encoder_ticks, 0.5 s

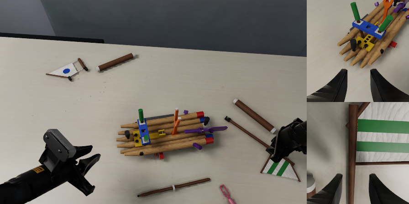R joints -14 111 -57 16 42 94, 326 -374 34, 9 15 -98, -81 59 1, 31. L joints -34 43 -15 -48 12 50, 199 150 153, 66 -51 -55, -61 -80 0, 26. Camera -8 -31 734, 55 6 -83, 10 -99 0
1890,3310,1402,2229,2527,3112,31,1661,2534,1875,1498,2186,2618,26

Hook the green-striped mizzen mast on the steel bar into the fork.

1895,3306,1383,2226,2534,3126,32,1661,2534,1875,1498,2186,2618,27
